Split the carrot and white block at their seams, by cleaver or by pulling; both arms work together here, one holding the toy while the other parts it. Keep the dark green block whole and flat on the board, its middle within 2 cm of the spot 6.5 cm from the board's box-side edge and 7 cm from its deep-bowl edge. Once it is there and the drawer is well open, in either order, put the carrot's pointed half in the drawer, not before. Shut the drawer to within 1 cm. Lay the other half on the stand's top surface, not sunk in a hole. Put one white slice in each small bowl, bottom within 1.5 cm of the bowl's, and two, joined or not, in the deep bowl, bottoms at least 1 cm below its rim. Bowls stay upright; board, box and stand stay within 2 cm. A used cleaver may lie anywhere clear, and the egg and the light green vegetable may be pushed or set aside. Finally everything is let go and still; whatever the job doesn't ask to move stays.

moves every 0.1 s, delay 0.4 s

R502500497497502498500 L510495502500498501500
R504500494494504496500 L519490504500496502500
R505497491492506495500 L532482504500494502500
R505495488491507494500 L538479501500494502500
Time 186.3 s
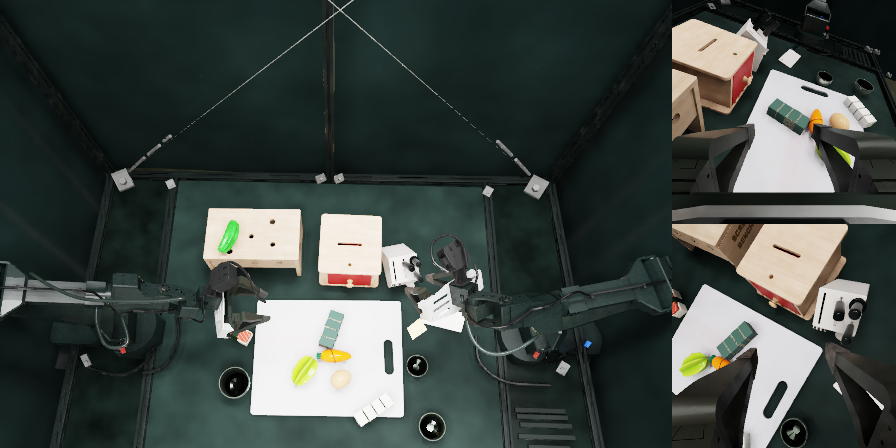C566 R541767334443567547579529554055 L463786326590543506482525595055

R505495487490507494500 L542478501500494502500
R502495491493505496500 L529482500500496501500
R502495492493505496500 L530483497500496501500
R504494490491506495500 L536483495500494502500
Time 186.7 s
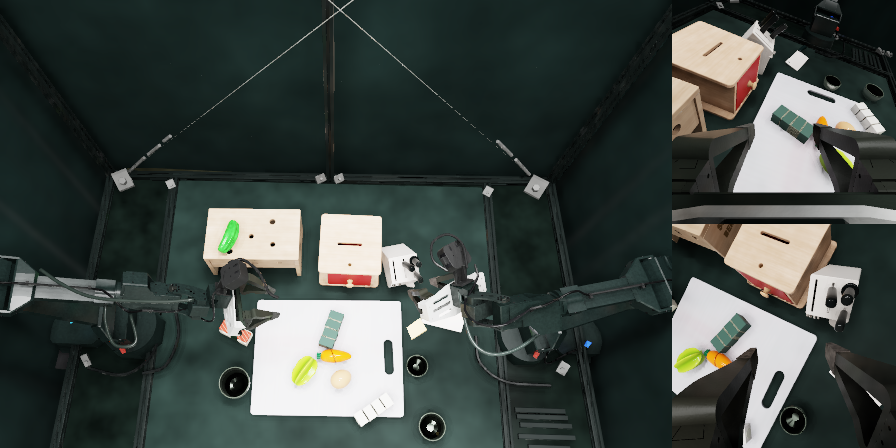C566 R543768332450573546583527548055 L469784328588546511476524594055

R505495488489507494500 L542483491500494504500
R503495492492505497500 L530485493500496502500
R503495493493506496500 L529488490500496502500
R504494492491508495500 L534490487499495503500
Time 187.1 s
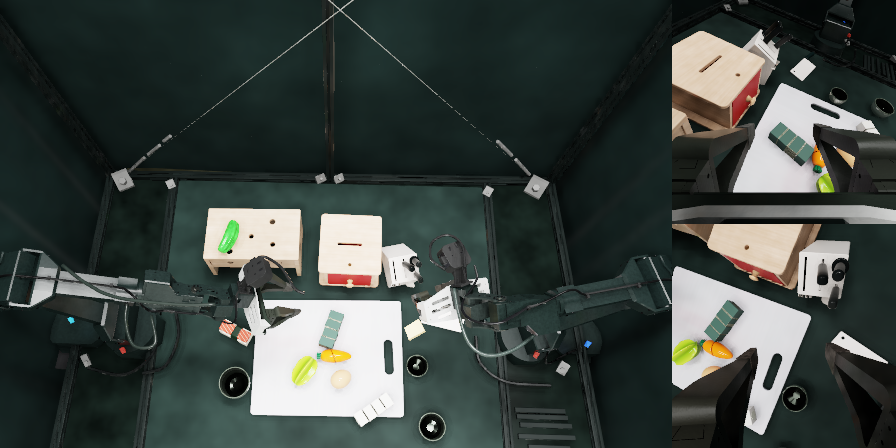C566 R545768329458581541588525540055 L480780328585550517468523592055

R505495490490508494500 L539490481499495504500
R503495494493506496500 L528490486499496502500
R503495494493506496500 L526493483500497503500
R504494492491507495500 L529495479500496504500
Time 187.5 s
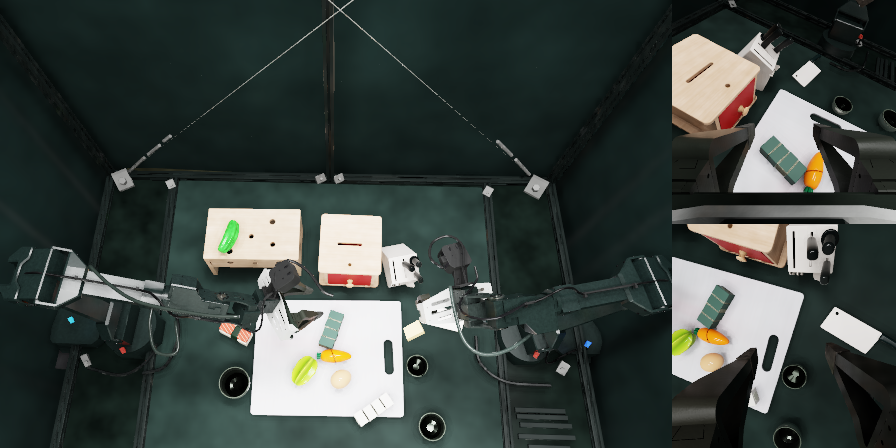C566 R547768325467587535592523531055 L491779326580556522460521589055

R506494490489509494500 L532497472499496506500
R503495493493506497500 L523494479499498503500
R504495493493506497500 L520496478499498503500
R504494491491507496500 L521499475499498504500
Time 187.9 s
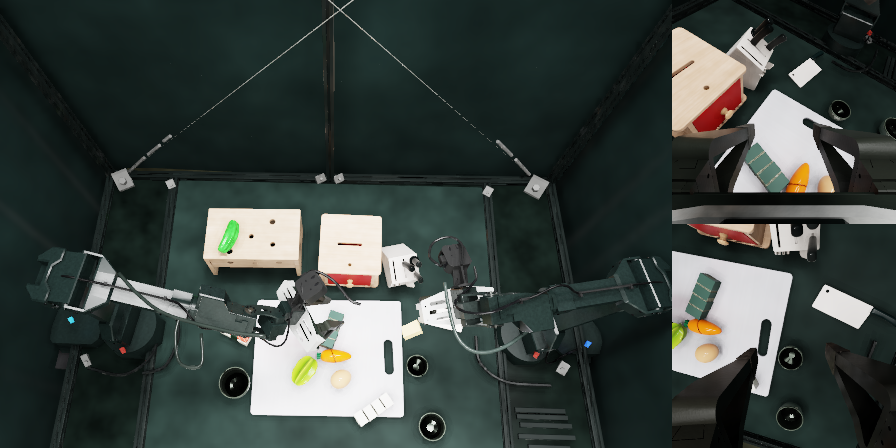C566 R550767322476593529596518522055 L501781321574562527453519586055

R505494490489508494500 L523502467499498506500
R503495494493506496500 L516497475
R503495493493506496500 L514497474500499503500
R505494491491507495500 L514500472499498504500
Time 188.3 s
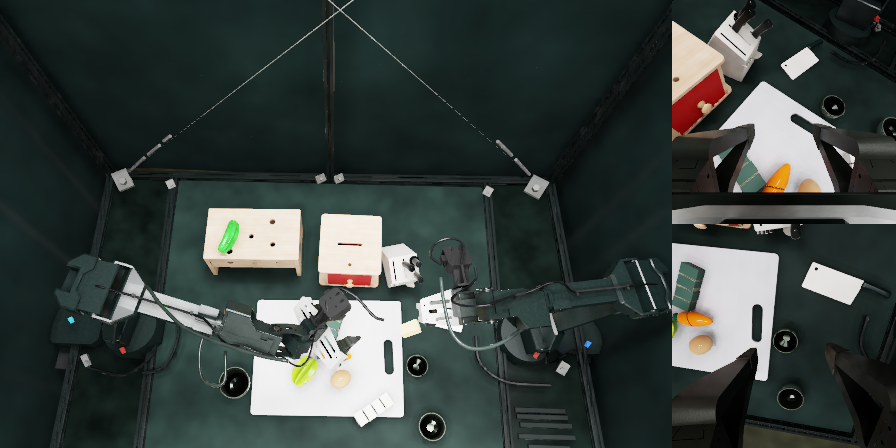C566 R552767319484596521598513513055 L509784313567568529448515584055

R506494490489508494500 L514504465499498506500
R503494494493506497500 L510498472
R502495495495504498500 L508499473499500503500
R502495494495504498500 L508501470499500503500
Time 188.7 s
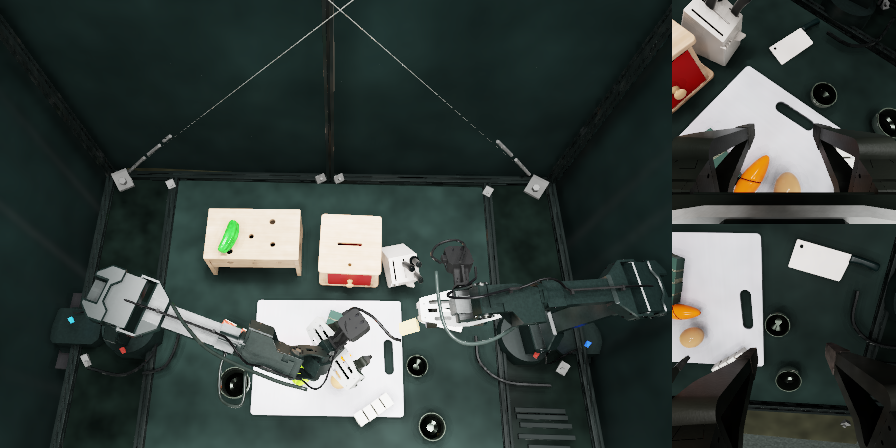C566 R554767316492599513600507505055 L514789305559574531444511582055

R502495495494505498500 L507506466499499505500
R500495497496504499500 L505498473
R499496499498502500500 L503497474499501503500
R499496500 L503497476499501503500
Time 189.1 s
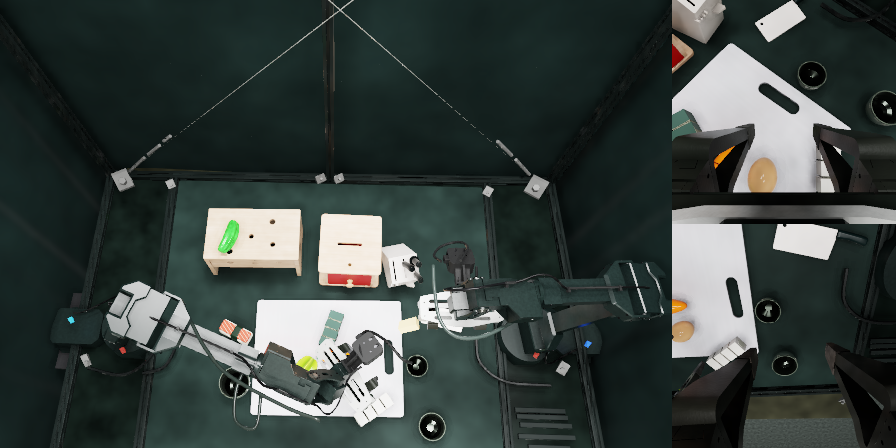C566 R555766314498600506600502499055 L517794296553579531442507581055

R499496500 L502499477499500503500
R499496500 L501497477499501502500
R499496500 L502493479
R499497501 L503489486499501499500
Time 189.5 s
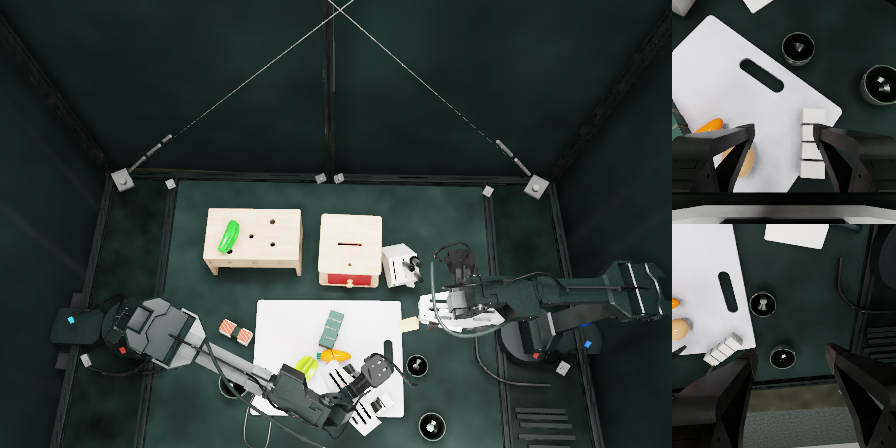C566 R556766313501600501600499495055 L517801285544584532440501580055

R499498501 L503489490
L503489492
L503489493499500498500
L503489492
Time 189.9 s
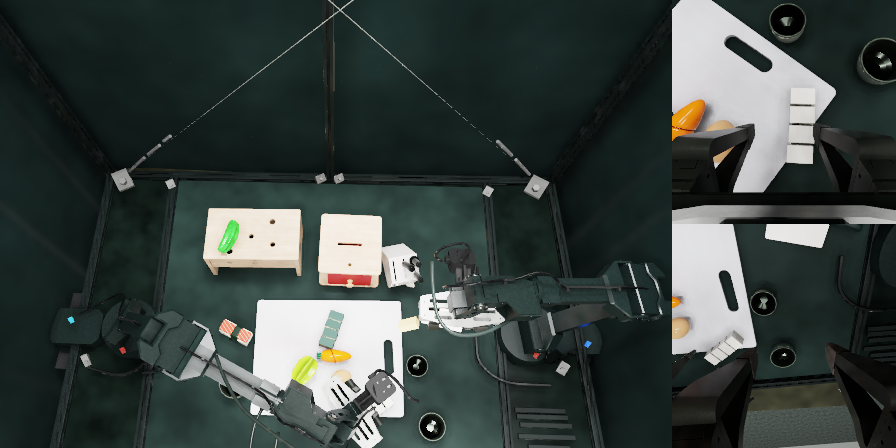C566 R556766313501600501600499495055 L517806279539587532440497580055

L503489492498501497500
L503489492498501497500
L503488493498500497500
L503486495499500497500
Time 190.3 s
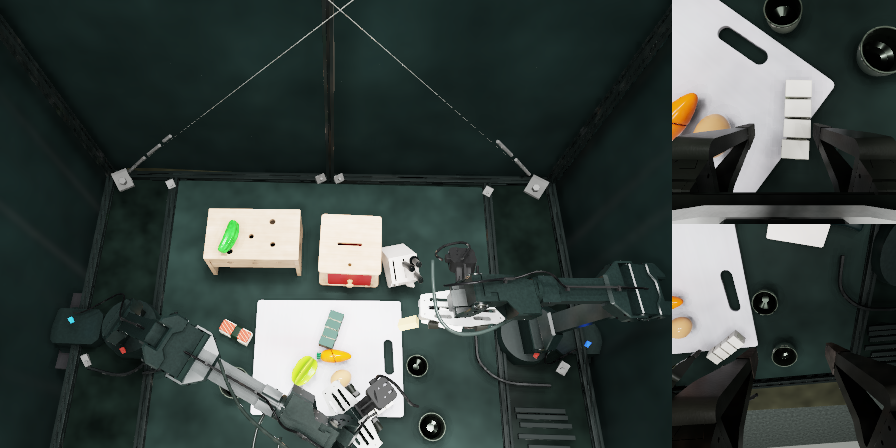C566 R556765313500600501600500495055 L517808277537587532441495580055

L504483496499500496500
L504482497499500496500
L504482496498500496500
L505482496498500496500
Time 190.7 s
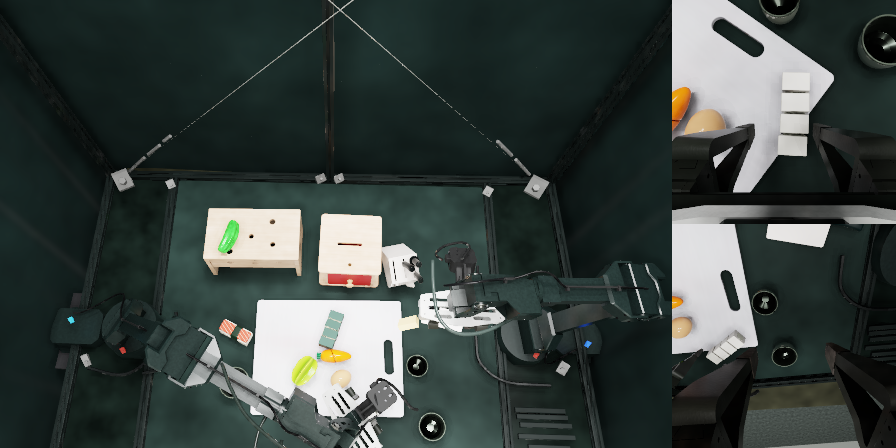C566 R556765313500600501600500495055 L516811276535588532441495580055

L504484498499500496500
L502487499499500497500
L501489499
L501491499
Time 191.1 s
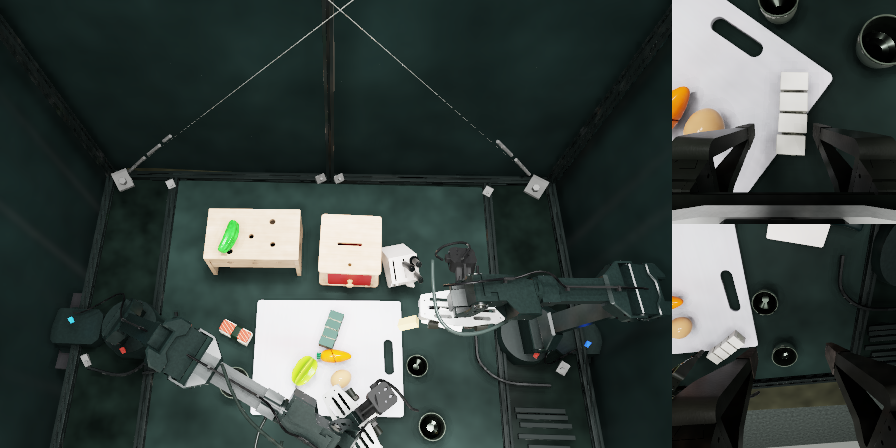C566 R556765313500600501600500495055 L517810275536588532441495580055

L500495500
L500497500
hold
hold
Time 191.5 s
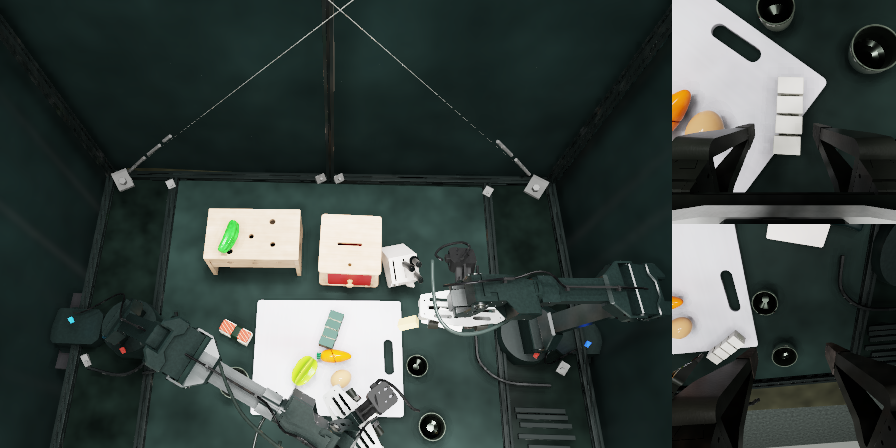C566 R556765313500600501600500495055 L517807275538587531441497580055

hold
L500510500
L500519500
L499531500
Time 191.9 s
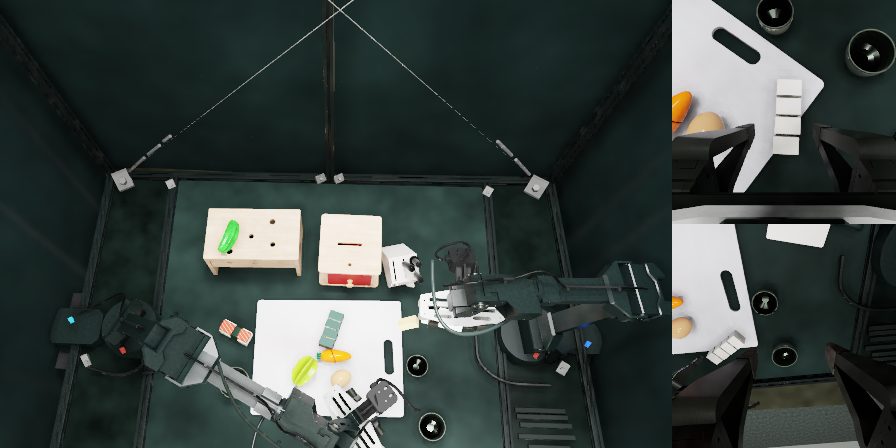C566 R556765313500600501600500495055 L517806275538587531441498580055

L498541501
L497543501
L497540503502501503500
L497530503502501503500
L496522503502500503500
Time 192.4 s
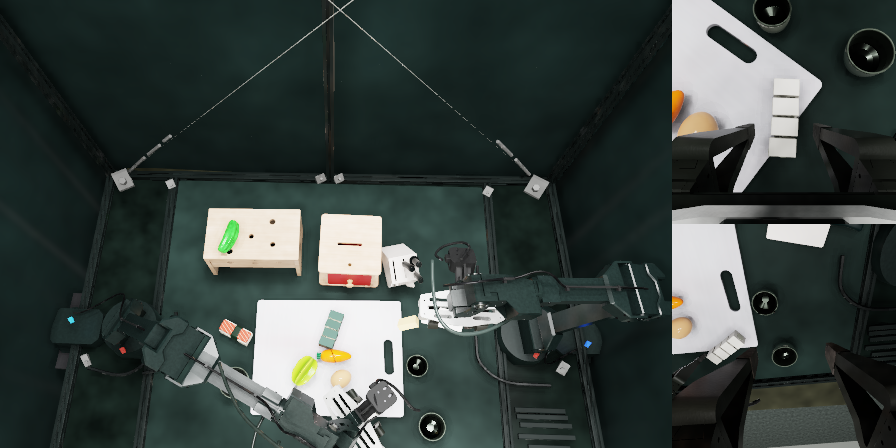C566 R556765313500600501600500495055 L518809275540586530440500580055

L496517503502500503500
L496516503502500503500
L496516502502500503462
L496515502501500503462
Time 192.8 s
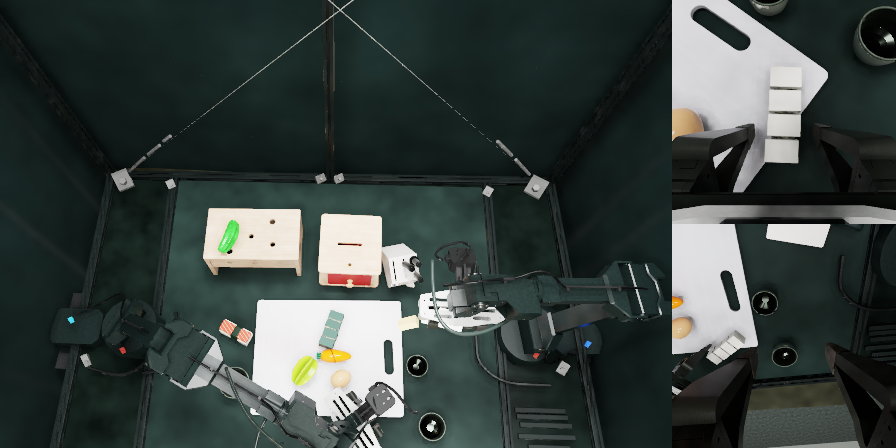C566 R556765313500600501600500495055 L518817274541586530441500581055

L497511501501500502476
L498508501500500501488
L498508501500499501488
L498507501500499502488
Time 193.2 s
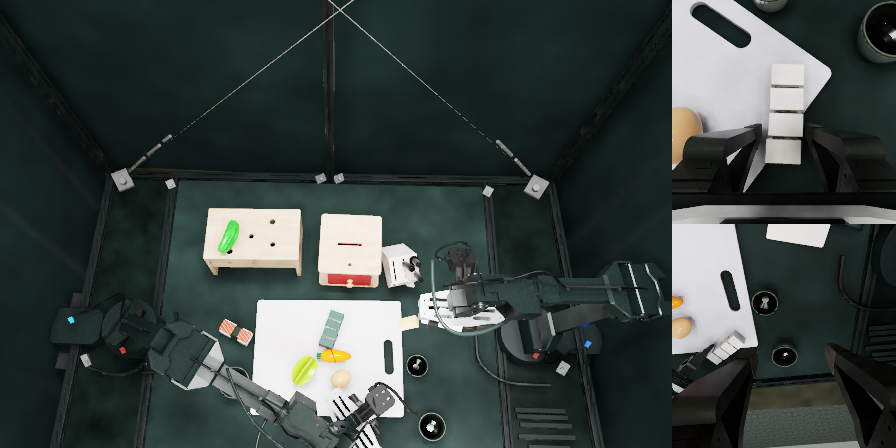C566 R556765313500600501600500495055 L518818275540586530441499581036

R493505496498503500500 L498498502
R486510492495507501500 L498490502
R477517488493511502500 L497478503501496500490
R472523486491513503500 L498468505502492497490
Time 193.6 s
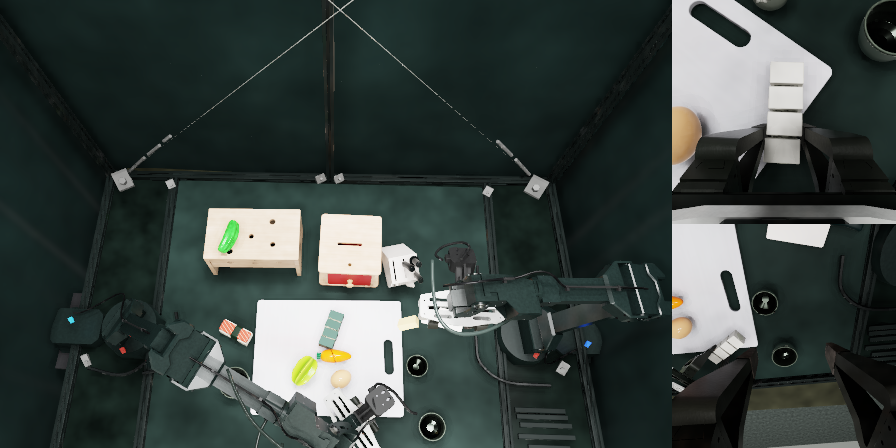C566 R556765313500600501600500495055 L518819275540586531441499581030

R476523487492512502500 L501463504502492495490
R475523486492512501500 L503463503503490493490
R473524485491513501500 L502465504503488491490
R476523486492512501500 L502469504503489492490
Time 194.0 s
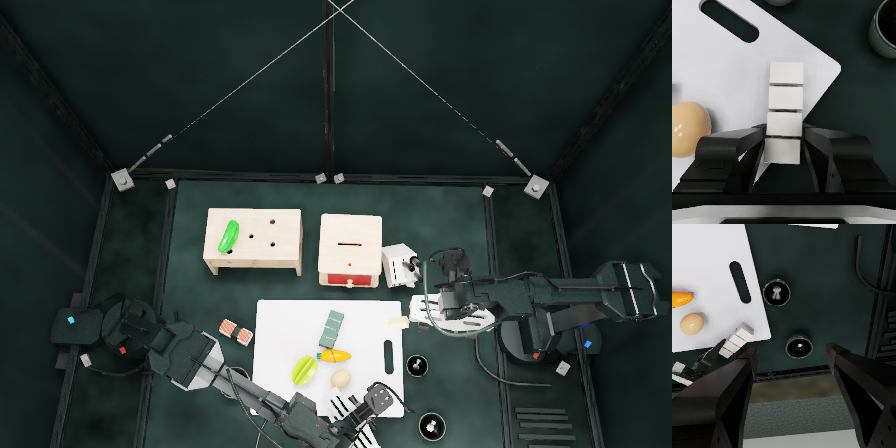C566 R550768310497600495599502485055 L516818276536587534438495579030

R476523487492513502500 L501472505503489492490
R474524485491513502500 L501474506504488492490
R477522487492512502500 L501477506504489493490
R480521487493510502500 L502482504503492495490
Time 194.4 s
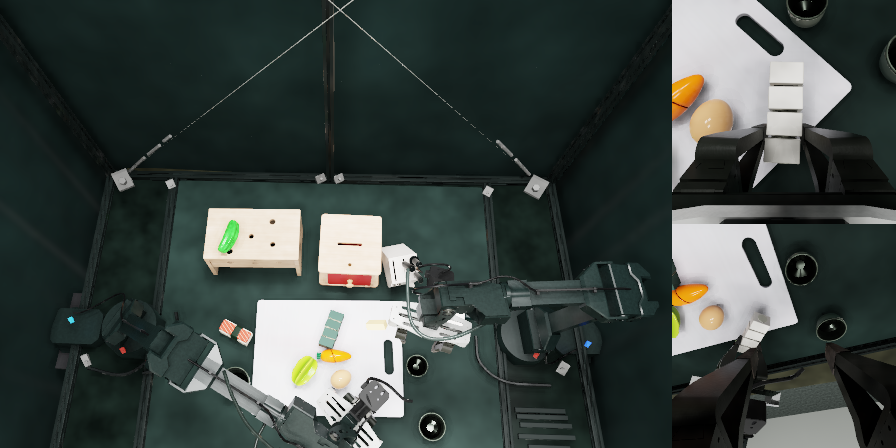C566 R540776304493599485595502470055 L515812278534584543428494569030

R483519488494509501500 L502486501502495496490
R486517489495507501500 L503487501501496496490
R489514490496506500500 L503487501501497496490
R493511491496504500500 L503487501501498496490
